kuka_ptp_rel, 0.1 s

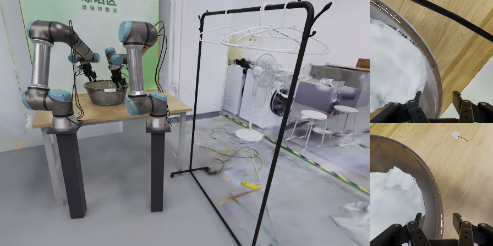R joints 115 -82 110 -126 -105 -115, 461 -8 866, 21 -19 -96, -66 -75 0, 60. L joints 80 -67 94 -135 -101 30, 690 256 870, 26 -23 -94, 66 75 0, 59. Camera -1361 -212 1304, 91 -18 -38, -16 -98 6

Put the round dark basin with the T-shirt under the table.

R: PTP_REL {A1 -0.05, A2 0.14, A3 0.13, A4 -0.28, A5 0.01, A6 -0.05}
R: GRIP(59.6)
L: PTP_REL {A1 -0.03, A2 0.15, A3 0.01, A4 -0.18, A5 0.01, A6 -0.03}
L: GRIP(59.6)
